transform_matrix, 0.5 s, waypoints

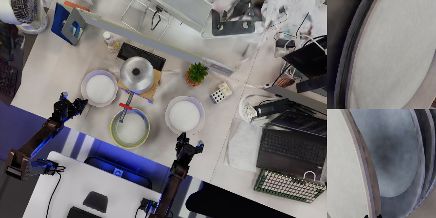R 427 -298 119, 68 18 -72, -69 -18 -70, 3. L 400 244 50, 68 -28 -68, 62 -27 73, 13. Camera 426 -190 1514, 6 2 -100, 36 -93 0
right matrix: 0.254 -0.693 0.675 0.427 -0.967 -0.178 0.181 -0.298 -0.005 -0.699 -0.715 0.119; gripper: 0.003
left matrix: 0.389 0.624 0.677 0.400 0.921 -0.268 -0.282 0.244 0.006 0.734 -0.679 0.050; gripper: 0.013

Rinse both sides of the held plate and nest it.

right matrix: 0.445 -0.647 0.620 0.309 -0.896 -0.312 0.317 -0.215 -0.011 -0.696 -0.718 0.159; gripper: 0.000
left matrix: 0.495 0.603 0.626 0.342 0.869 -0.345 -0.354 0.200 0.003 0.719 -0.695 0.110; gripper: 0.012
